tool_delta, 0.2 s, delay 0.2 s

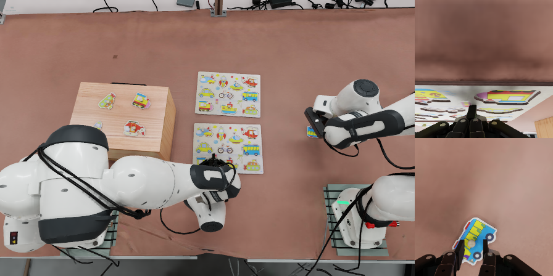R 450 1000 367, -1 100 0, -37 0 93, 29. L 6 1021 254, 2 62 78, -100 1 1, 0. Camera 1041, -2 95 31, 100 2 0

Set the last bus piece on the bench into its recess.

R499495514500500500501 L523500515499504501499
